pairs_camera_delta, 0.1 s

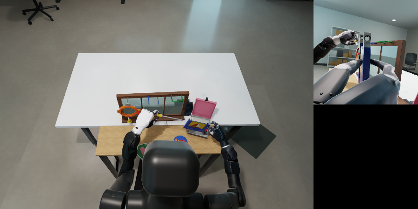R 305 126 1114, -89 -43 -17, 32 -85 42, 13, tips 1 94 166, 1 131 180, -12 97 120, -32 101 120, -51 103 118. L 13 63 1082, 69 -14 71, 19 -91 -37, 15, tips -13 112 155, -13 155 160, 5 116 106, 20 117 104, 41 119 104. Camera 1200, 1 -56 -83

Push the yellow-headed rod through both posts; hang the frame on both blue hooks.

R: position x=+1 y=-1 z=-1 rotation rx=+0.2 ry=+0.0 rz=-0.1 grip=-13 thumb thumb_x=+0 thumb_y=-1 thumb_z=+0 index index_x=+0 index_y=+0 index_z=+0 | L: position x=+9 y=-10 z=-17 rotation rx=+4.1 ry=+0.6 rz=+1.4 grip=-15 index index_x=+0 index_y=+0 index_z=+0 middle middle_x=+0 middle_y=+0 middle_z=+0
